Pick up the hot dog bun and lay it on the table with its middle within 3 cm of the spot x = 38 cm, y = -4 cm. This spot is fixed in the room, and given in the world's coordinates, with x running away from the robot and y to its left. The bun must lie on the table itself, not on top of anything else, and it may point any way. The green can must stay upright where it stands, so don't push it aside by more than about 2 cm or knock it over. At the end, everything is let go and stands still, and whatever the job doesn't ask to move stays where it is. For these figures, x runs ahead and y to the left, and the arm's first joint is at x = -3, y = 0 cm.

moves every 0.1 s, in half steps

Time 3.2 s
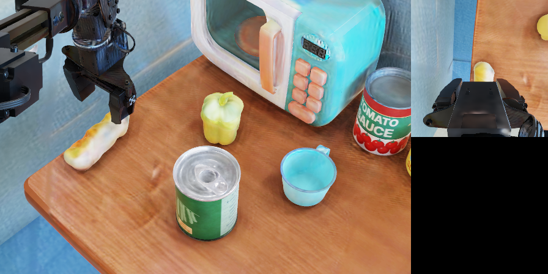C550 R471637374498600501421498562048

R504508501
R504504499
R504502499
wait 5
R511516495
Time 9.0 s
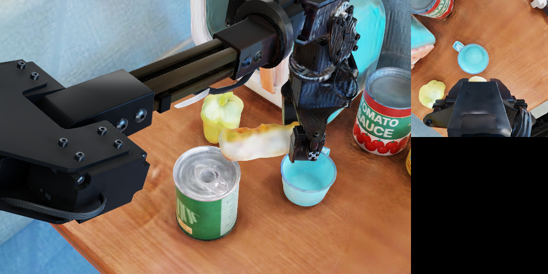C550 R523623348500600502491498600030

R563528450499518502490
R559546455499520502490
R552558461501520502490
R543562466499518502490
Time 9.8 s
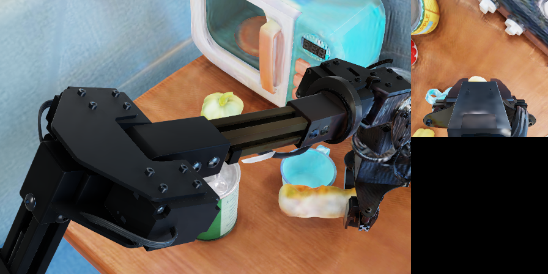C550 R539639339502600503513497599031

R499542498499506504490
R499534498
R497530497
R497528497
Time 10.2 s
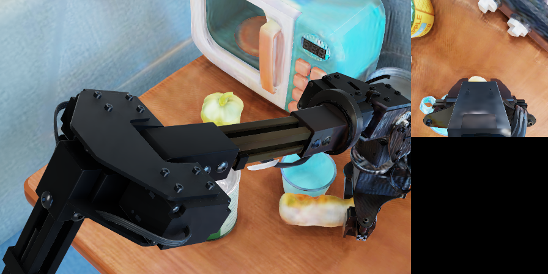C550 R539643339502600503515497599031

R498528499
R498526499
R498528499
R498524499
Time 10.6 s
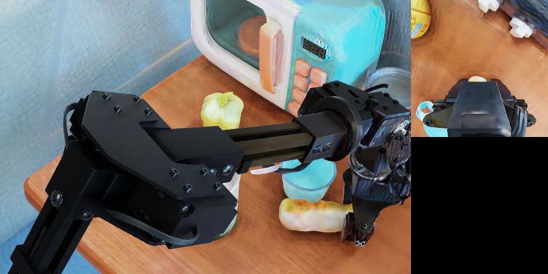C550 R539646339502600503515497599030

R498516499
R497512497
R498510499
R498510499
R496510499
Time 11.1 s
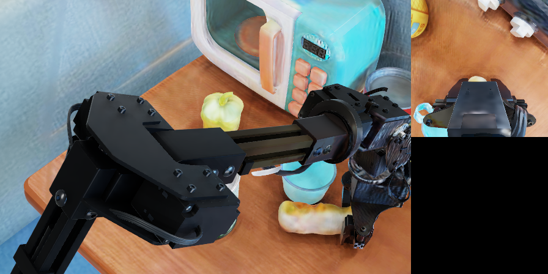C550 R539647339501600502515497599030

R498508499
R499506498
R499504498
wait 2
R500500500498500501514
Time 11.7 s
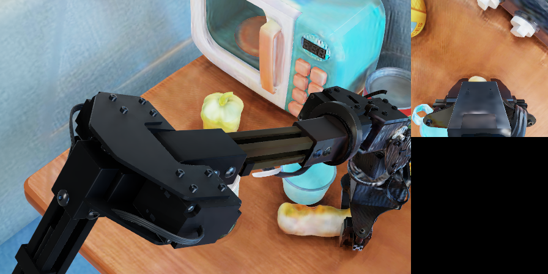C550 R539648339501600502515498599031

R500500500498500501509
R499500498500500500507
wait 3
R502484501
R503470503
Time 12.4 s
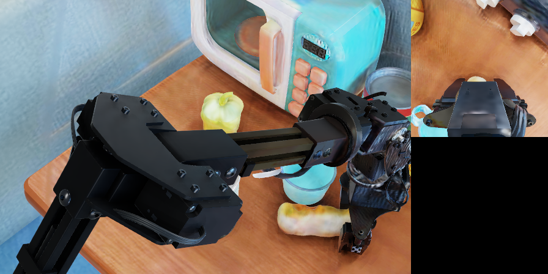C550 R538648339499600501515499599039

R503452503
R506434507
R505414505
R503406503
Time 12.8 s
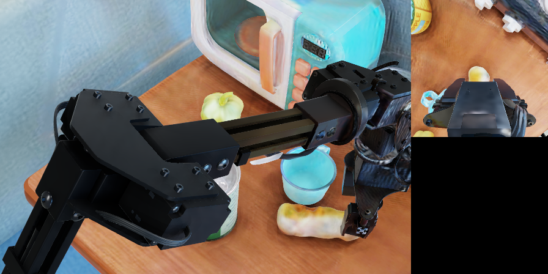C550 R538637338497600500515501599039

R502412501503502497509
R502418501503500495509
R501452502501500496505
R502476501
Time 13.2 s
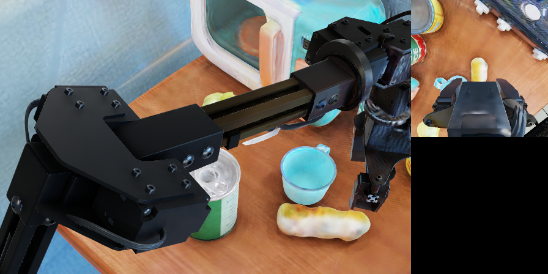C550 R538626339498600501516500599047

R502492499
R501490502
R501492502
R501492502
R501494502
R501494502
hold
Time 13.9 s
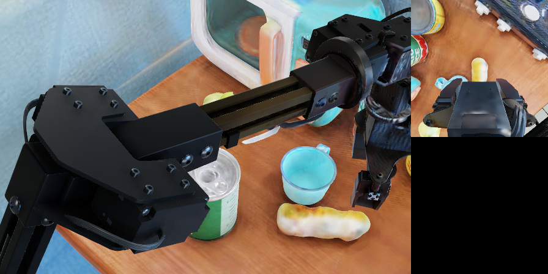C550 R538625339499600501516499599047

hold
hold
hold
hold
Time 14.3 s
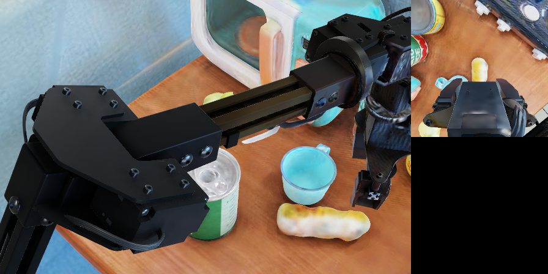C550 R538625339499600501516499599047

hold
hold
hold
hold
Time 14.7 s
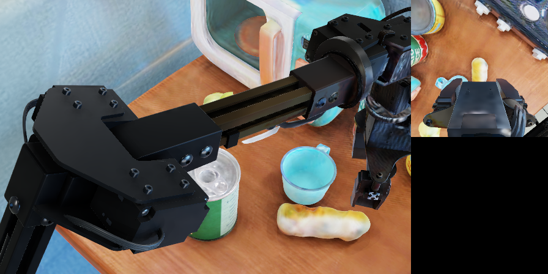C550 R538625339499600501516499599047

hold
hold
hold
hold
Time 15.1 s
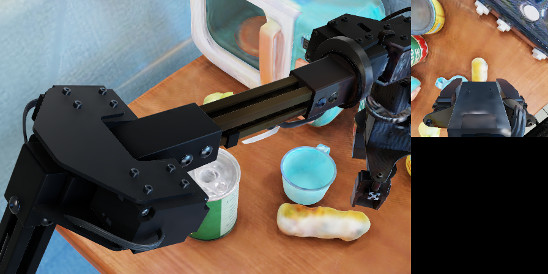C550 R538625339499600501516499599047

done
